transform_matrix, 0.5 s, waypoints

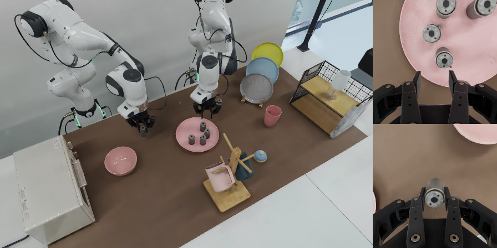R 398 -207 110, 1 0 -100, -53 -85 0, 33. L 470 115 98, 2 1 -100, -52 -86 -2, 43. Camera 1169 -395 1100, -55 31 -78, 49 87 0
right matrix: 0.850 -0.526 0.012 0.398 -0.526 -0.851 -0.005 -0.207 0.013 -0.002 -1.000 0.110; gripper: 0.033
left matrix: 0.856 -0.517 0.019 0.470 -0.517 -0.856 0.013 0.115 0.010 -0.021 -1.000 0.098; gripper: 0.043

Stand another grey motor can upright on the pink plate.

right matrix: 0.855 -0.519 -0.004 0.430 -0.519 -0.855 -0.001 -0.104 -0.003 0.003 -1.000 0.126; gripper: 0.000
left matrix: 0.852 -0.523 -0.003 0.406 -0.523 -0.852 -0.001 0.204 -0.002 0.003 -1.000 0.098; gripper: 0.044
